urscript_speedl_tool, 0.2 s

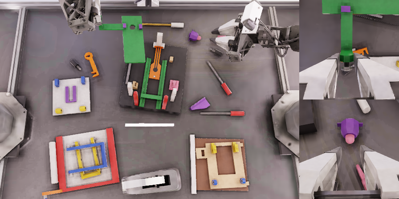R 223 748 439, -81 50 30, 35 1 94, 23. L -116 556 375, 27 96 3, 10 1 -99, 16. Camera 798, 1 96 30, 100 -1 0

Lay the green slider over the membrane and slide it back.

speedl(in_tool([0.000, 0.000, 0.000, 0.00, 0.00, 0.00]), a=5) # right
rq_move(160) # right
speedl(in_tool([0.036, 0.018, 0.090, -0.11, -0.01, 0.33]), a=5) # left
rq_move(255) # left
